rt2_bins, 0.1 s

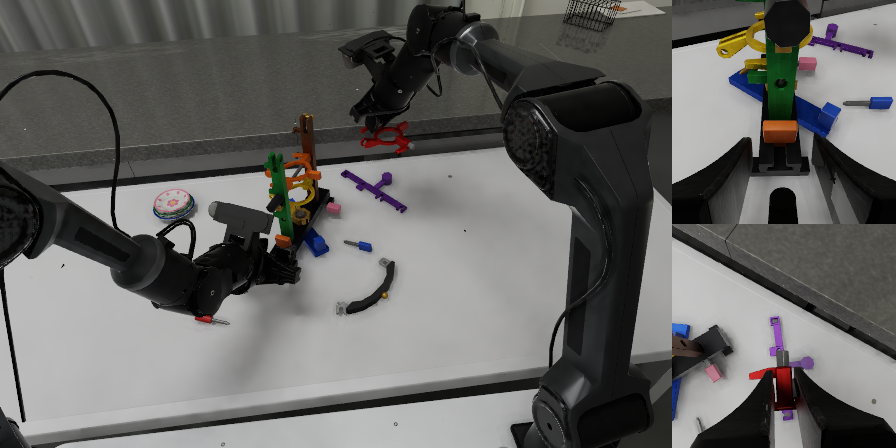R 493 -145 168, 41 23 -88, 55 -84 4, 11. L 332 38 49, 77 -41 -48, -46 -89 2, 45. Camera -172 -31 582, 72 -4 -70, -9 -99 -4

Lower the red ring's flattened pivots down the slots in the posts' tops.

0 132 132 140 133 122 130 255 125 127 140 119 128 129 139
